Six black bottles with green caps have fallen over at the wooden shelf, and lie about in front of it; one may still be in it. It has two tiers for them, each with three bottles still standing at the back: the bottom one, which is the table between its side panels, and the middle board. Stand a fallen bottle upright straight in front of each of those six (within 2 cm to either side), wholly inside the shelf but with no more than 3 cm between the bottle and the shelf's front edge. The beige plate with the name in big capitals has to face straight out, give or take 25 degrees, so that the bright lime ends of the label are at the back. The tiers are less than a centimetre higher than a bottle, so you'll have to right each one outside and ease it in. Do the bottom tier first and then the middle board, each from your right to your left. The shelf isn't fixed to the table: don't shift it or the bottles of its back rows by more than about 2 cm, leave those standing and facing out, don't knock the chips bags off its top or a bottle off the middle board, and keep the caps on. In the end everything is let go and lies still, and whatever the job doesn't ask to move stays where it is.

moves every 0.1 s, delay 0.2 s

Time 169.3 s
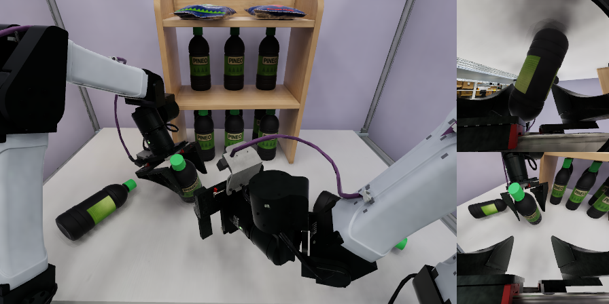C532 R492585341444512582583500557087 L478593360540589477549501587087

L497498511
L496498511
L494497511
L493498512
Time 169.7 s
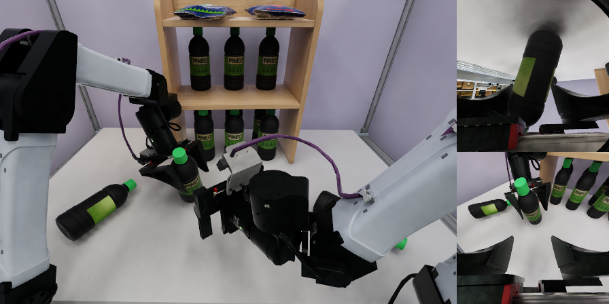C532 R492585341444512582583500557087 L479594364540589477549501587087

L491498511
L491498510
L491497508497501501500
L492498506497501501500
